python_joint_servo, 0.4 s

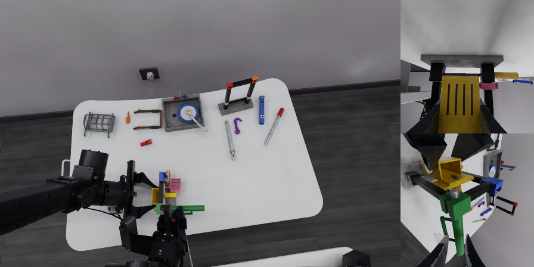R joints 81 123 88 -67 49 8, 184 31 151, 68 -26 -68, 69 -7 72, 21. L joints -17 108 40 -7 48 -106, 241 93 65, -9 -76 -64, 99 -11 0, 40. Camera 135 -7 743, 37 -5 -93, -13 -99 0
right.servo_j([1.421, 2.148, 1.539, -1.174, 0.860, 0.134])
right.gripper.move(0.021)
left.servo_j([-0.289, 1.882, 0.699, -0.118, 0.844, -1.857])
left.gripper.move(0.040)

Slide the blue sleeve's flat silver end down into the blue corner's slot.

right.servo_j([1.430, 2.115, 1.656, -1.296, 0.786, 0.155])
left.gripper.move(0.000)
